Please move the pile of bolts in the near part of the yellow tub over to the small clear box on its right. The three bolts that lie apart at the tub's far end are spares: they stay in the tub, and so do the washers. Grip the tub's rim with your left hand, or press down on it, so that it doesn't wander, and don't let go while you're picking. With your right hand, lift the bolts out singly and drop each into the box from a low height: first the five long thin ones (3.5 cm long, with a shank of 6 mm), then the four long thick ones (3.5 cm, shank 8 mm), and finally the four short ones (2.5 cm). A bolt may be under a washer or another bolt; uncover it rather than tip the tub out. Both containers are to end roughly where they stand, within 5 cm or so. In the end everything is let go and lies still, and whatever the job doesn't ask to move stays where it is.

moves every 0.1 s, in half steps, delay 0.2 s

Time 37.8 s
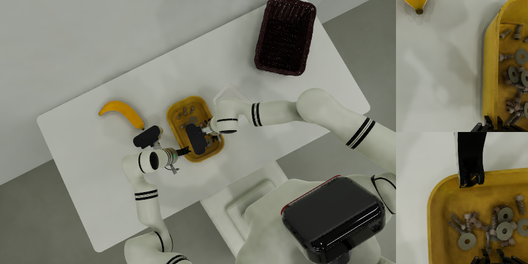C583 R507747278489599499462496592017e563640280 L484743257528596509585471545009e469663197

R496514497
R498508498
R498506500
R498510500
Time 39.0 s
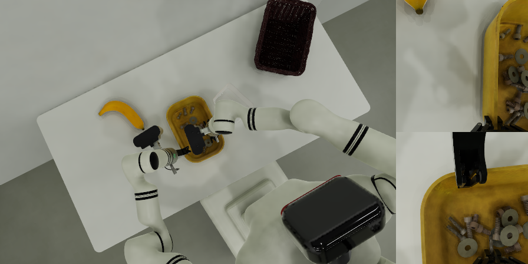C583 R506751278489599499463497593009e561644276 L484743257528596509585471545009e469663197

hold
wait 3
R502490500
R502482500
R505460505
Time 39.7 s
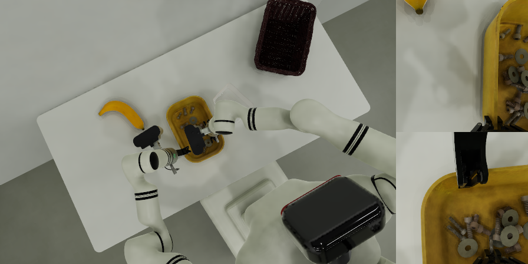C583 R507750278489599499463497593009e562642278 L484743257528596509585471545009e469663197

R507444505
R510430510
R515424509
R510442510
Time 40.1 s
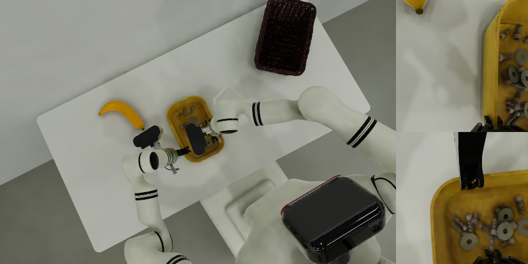C583 R508740278489599498464498593009e564636283 L484743257528596509585471545009e469663197

R505464507
R502484500
R498492500
hold
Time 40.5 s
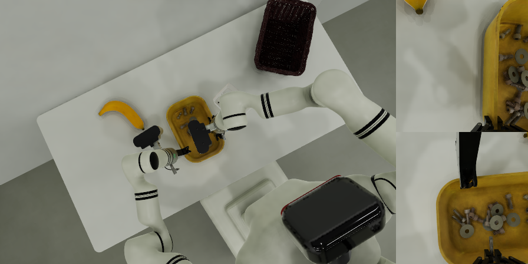C583 R510732279489599499463497593009e566630288 L484743257528596509585471545009e469663197

Re502508500
Re502508500
hold
hold
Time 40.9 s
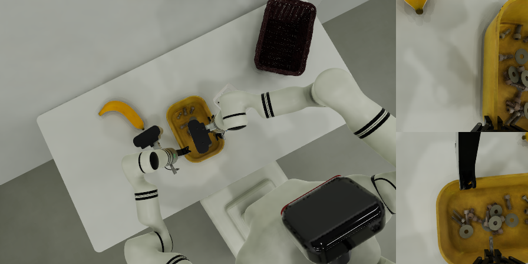C583 R510732279489599499463497593009e567630289 L484743257528596509585471545009e469663197

hold
R508498510500504502492
R519498520499508504492
R538496546497514507492
R554492561496520509492
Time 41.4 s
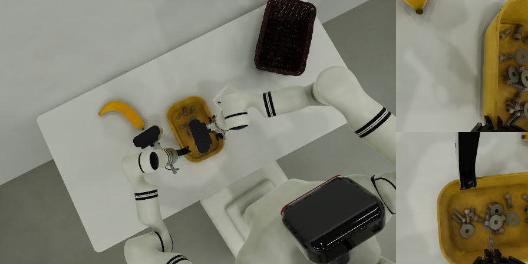C583 R512731280488599499466497594009e571630292 L484743257528596509585471545009e469663197

R569490578496528511492
R573490579495528513492
R571516578495530513492e613520535
R564538571494528513492e605540517
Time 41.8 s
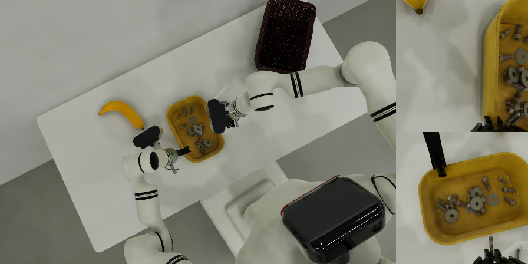C583 R524729294479598498483498598009e587629301 L484743257528596509585471545009e469663197

R544562539495518507492
R519576516498508502492
R503560496
R502538498
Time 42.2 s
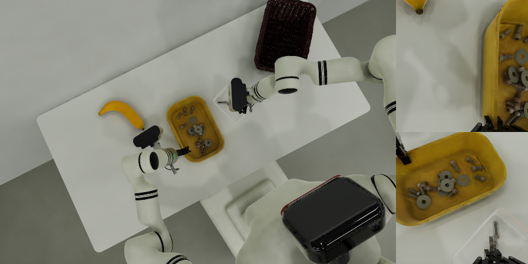C583 R532740303473596499495500600009e601635304 L484743257528596509585471545009e469663197

R498516502502500500514
R500506500500500500509
R500500500500500500506
hold
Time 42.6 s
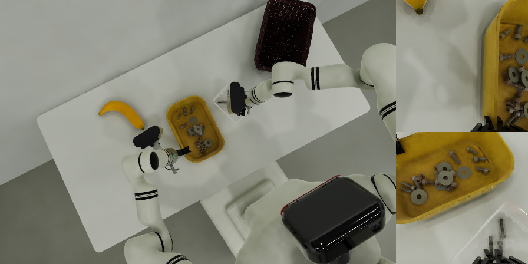C583 R532745303473596499496500600017e600640302 L484743257528596509585471545009e469663197

hold
hold
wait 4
R500472502500500500483
R500444500500500500483
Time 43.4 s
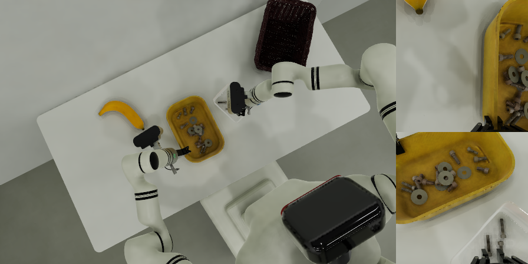C583 R532745303473596499496500600017e600638303 L484743257528596509585471545009e469663197

R479426482496504499493
R465422459492510499500
R441450434490510498500
R433482420491510496500
